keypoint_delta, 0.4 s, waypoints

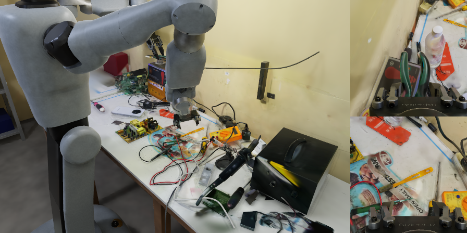R 58 583 952, 16 81 57, 97 -22 4, 67. L -79 420 1419, 40 88 -27, -54 -1 -84, 50. Camera 684, 0 49 87, 100 0 0

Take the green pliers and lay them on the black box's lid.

R523520505532497505514498483 L512503513521500536476500467
